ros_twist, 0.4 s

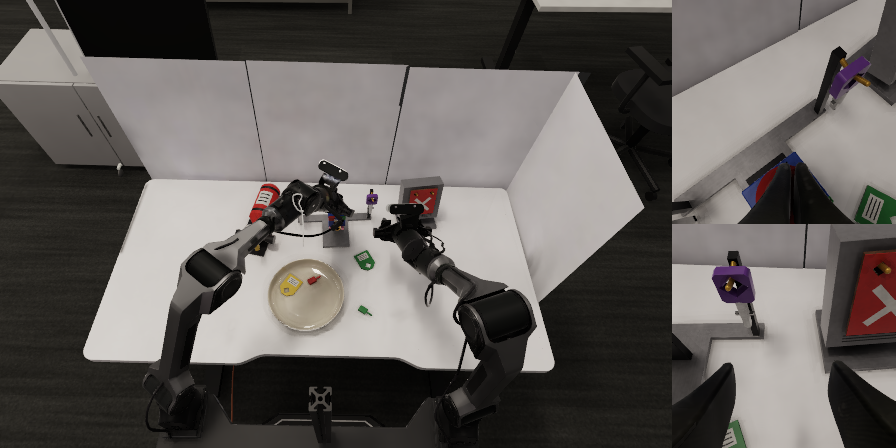R 439 -174 163, 80 15 -58, 13 -99 -7, 51. L 486 -21 180, 54 -35 -77, -53 -85 1, 0. Camera -153 -35 1028, 55 2 -83, 5 -100 1

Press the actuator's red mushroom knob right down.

right_twist: {linear: {x: 0.050, y: 0.045, z: -0.003}, angular: {x: 0.08, y: 0.14, z: 0.17}}
right_gripper: {position: 0.050}
left_twist: {linear: {x: 0.009, y: -0.008, z: 0.045}, angular: {x: -0.07, y: -0.09, z: 0.00}}
left_gripper: {position: 0.000}
